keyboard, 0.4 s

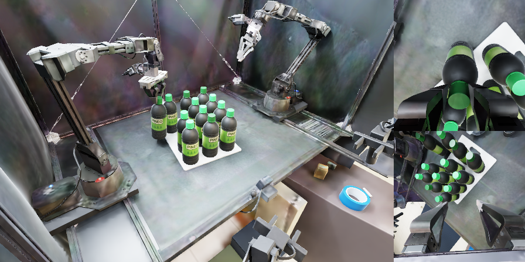R 182 258 885, -52 82 -25, 29 44 85, 56. L -160 383 743, -1 100 -7, 33 7 94, 29. Camera 604, 0 59 81, 100 0 0

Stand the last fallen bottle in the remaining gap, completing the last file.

R> x1 L> x29
